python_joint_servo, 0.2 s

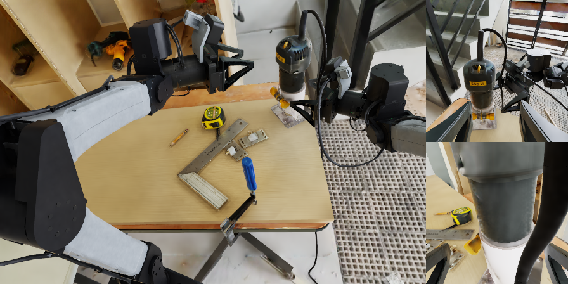R joints 29 152 112 31 -46 -1, 525 119 107, 25 96 -11, 96 -26 -9, 98. L joints 8 86 59 9 54 13, 426 235 272, 66 -72 -19, -73 -68 5, 49. Camera -14 43 617, 51 38 -77, 38 -90 -19
right.servo_j([0.508, 2.657, 1.956, 0.544, -0.806, -0.023])
right.gripper.move(0.098)
left.servo_j([0.143, 1.507, 1.023, 0.155, 0.948, 0.224])
left.gripper.move(0.049)

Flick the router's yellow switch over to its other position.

right.servo_j([0.400, 2.473, 1.658, 0.773, -0.915, -0.012])
left.servo_j([0.148, 1.513, 1.030, 0.179, 0.916, 0.226])
left.gripper.move(0.048)
